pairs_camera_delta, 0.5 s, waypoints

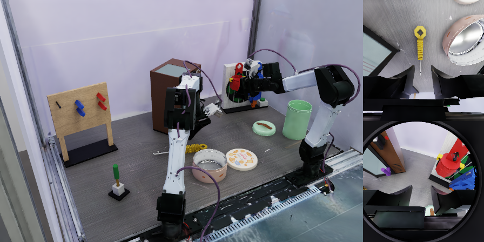R 279 -132 1499, -65 -6 75, 70 -42 57, 57. L 35 51 1344, 17 79 59, 27 54 -80, 44. Camera 853, 0 -85 -52

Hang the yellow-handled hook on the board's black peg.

R: position x=+123 y=-103 z=+54 rotation rx=+2.5 ry=+20.9 rz=+19.5 grip=+1 | L: position x=+13 y=+12 z=+29 rotation rx=-2.0 ry=+0.0 rz=+0.0 grip=+1
